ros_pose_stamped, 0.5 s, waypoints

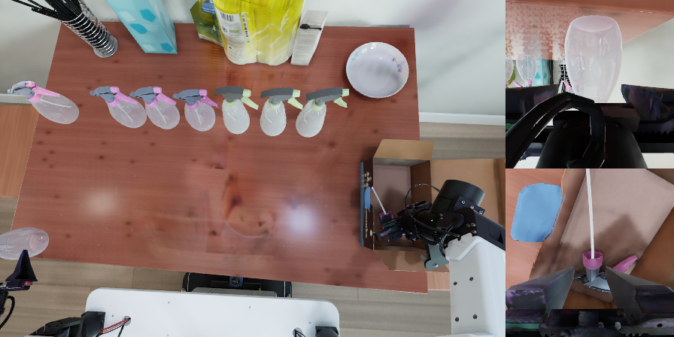R 321 -464 54, 7 4 -100, 40 -92 -1, 43. L 169 509 90, 96 13 -26, -13 99 0, 87. Camera 310 -146 713, 18 7 -98, 6 -100 -6
right_pose: {position: {x: 0.3206, y: -0.4640, z: 0.0542}, orientation: {x: -0.978, y: -0.203, z: -0.038, w: 0.015}}
right_gripper: {position: 0.0429}
left_pose: {position: {x: 0.1690, y: 0.5092, z: 0.0901}, orientation: {x: -0.053, y: 0.792, z: 0.039, w: 0.607}}
left_gripper: {position: 0.0871}

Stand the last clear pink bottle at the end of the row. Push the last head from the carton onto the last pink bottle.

right_pose: {position: {x: 0.3228, y: -0.4649, z: 0.0293}, orientation: {x: -0.978, y: -0.204, z: -0.042, w: 0.012}}
right_gripper: {position: 0.0431}
left_pose: {position: {x: 0.1903, y: 0.5159, z: 0.0655}, orientation: {x: -0.058, y: 0.795, z: 0.043, w: 0.602}}
left_gripper: {position: 0.0878}
